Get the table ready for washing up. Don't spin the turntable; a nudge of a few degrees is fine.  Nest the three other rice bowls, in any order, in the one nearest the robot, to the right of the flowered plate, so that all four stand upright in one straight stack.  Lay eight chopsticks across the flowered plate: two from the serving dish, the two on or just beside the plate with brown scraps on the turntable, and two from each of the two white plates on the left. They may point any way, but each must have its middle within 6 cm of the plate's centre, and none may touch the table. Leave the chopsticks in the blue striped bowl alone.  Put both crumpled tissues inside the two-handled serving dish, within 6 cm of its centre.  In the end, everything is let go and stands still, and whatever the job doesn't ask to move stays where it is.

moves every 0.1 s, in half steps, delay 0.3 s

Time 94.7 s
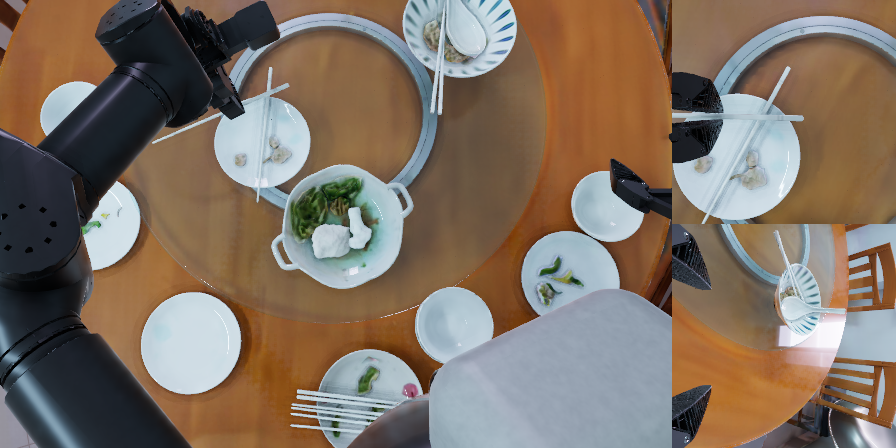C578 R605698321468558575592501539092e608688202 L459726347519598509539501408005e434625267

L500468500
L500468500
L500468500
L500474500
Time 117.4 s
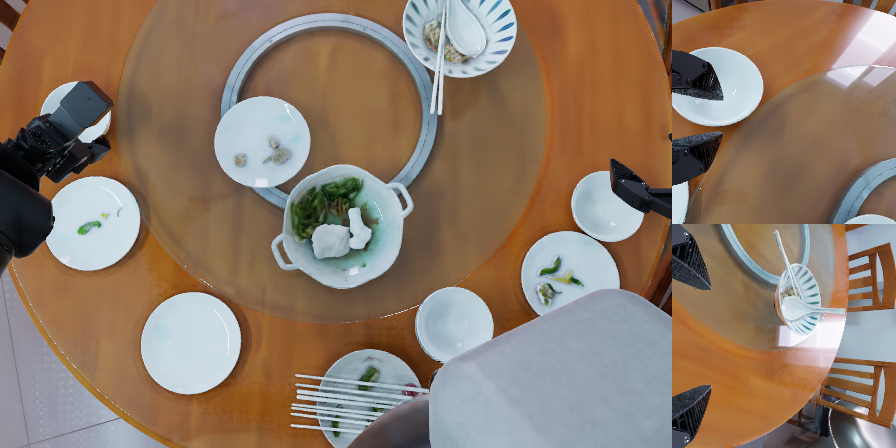C578 R605698321468558575592501539092e608688202 L399726337500585552566539436032e407628230

L496522499
L493524505
L493528505
L494522503
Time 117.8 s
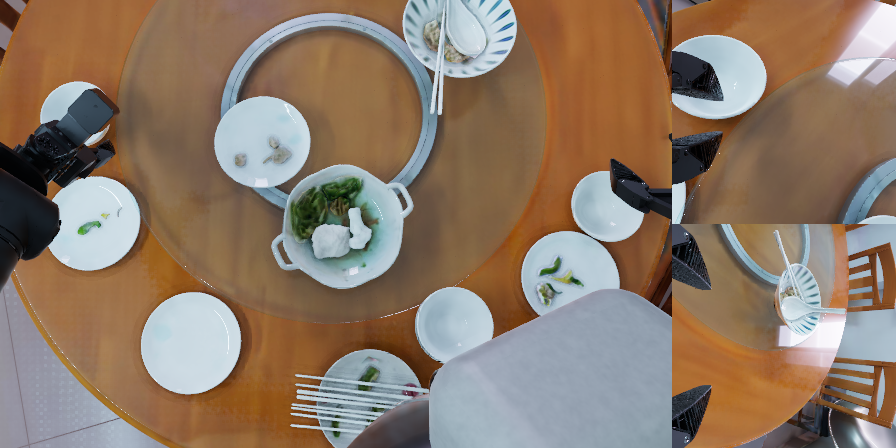C578 R605698321468558575592501539092e608688202 L399731337500585552566539436031e408630232

L494516503
L496508501500500502469
L500504500500500500469
L500502500500500500478
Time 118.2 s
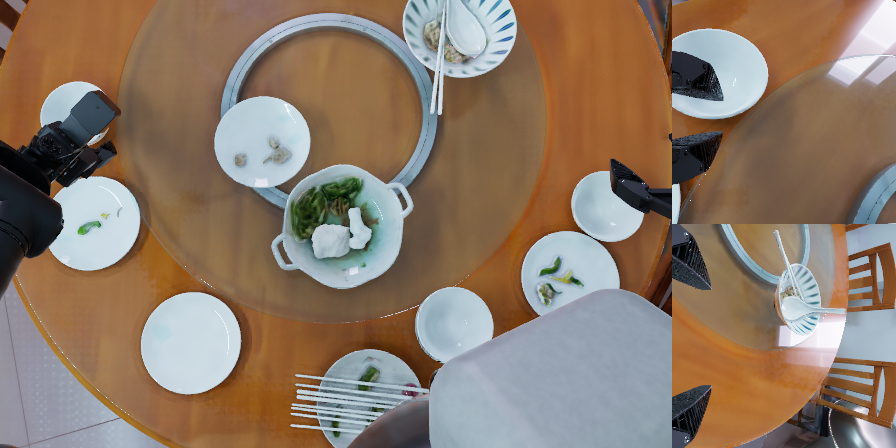C578 R605698321468558575592501539092e608688202 L398736338500585552566539436031e410632234

hold
hold
hold
L500490500
